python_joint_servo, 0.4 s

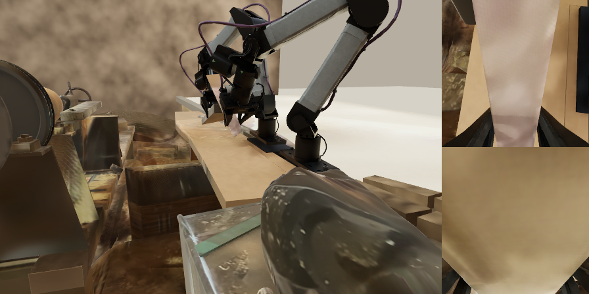R joints -58 100 66 -80 -15 34, 147 -299 107, 1 46 -89, -100 8 3, 75. L joints -36 61 35 -40 23 42, 149 -44 118, 7 -54 -84, -99 -12 0, 37. Camera 356 782 263, -19 -95 -25, -98 20 -1
right.servo_j([-1.011, 1.741, 1.157, -1.393, -0.257, 0.591])
right.gripper.move(0.075)
left.servo_j([-0.620, 1.065, 0.608, -0.695, 0.408, 0.734])
left.gripper.move(0.037)

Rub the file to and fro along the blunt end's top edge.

right.servo_j([-1.010, 1.744, 1.161, -1.392, -0.261, 0.589])
right.gripper.move(0.034)
left.servo_j([-0.772, 1.168, 0.757, -0.707, 0.317, 0.583])
left.gripper.move(0.034)
